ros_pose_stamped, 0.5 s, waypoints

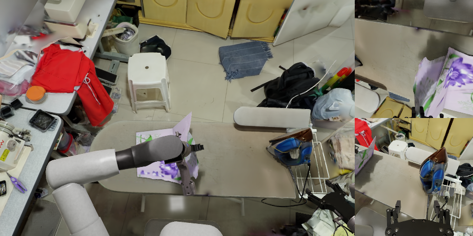R 257 -430 299, 76 31 -57, 39 -92 2, 71. L 418 -19 180, 30 -31 -90, -14 92 -36, 9. Camera 75 35 1174, 44 1 -90, 3 -100 0
right_pose: {position: {x: 0.2567, y: -0.4301, z: 0.2988}, orientation: {x: -0.867, y: -0.182, z: -0.457, w: 0.083}}
right_gripper: {position: 0.0706}
left_pose: {position: {x: 0.4185, y: -0.0187, z: 0.1797}, orientation: {x: -0.094, y: 0.971, z: -0.171, w: 0.139}}
left_gripper: {position: 0.0090}

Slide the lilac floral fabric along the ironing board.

left_pose: {position: {x: 0.4042, y: 0.1362, z: 0.1930}, orientation: {x: -0.074, y: 0.988, z: 0.020, w: 0.133}}
left_gripper: {position: 0.0000}
